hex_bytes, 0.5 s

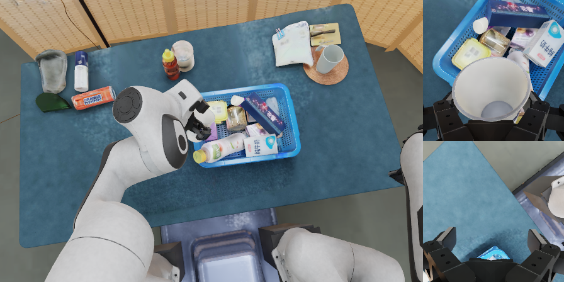R 450 675 135, 0 100 1, -52 1 -86, 85. L -37 795 269, 36 91 21, 64 -8 -76, 68. Camera 1044, 0 97 26, 100 0 0

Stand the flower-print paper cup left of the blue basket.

7FF7FC8008008008000014B97E76E0702957956339
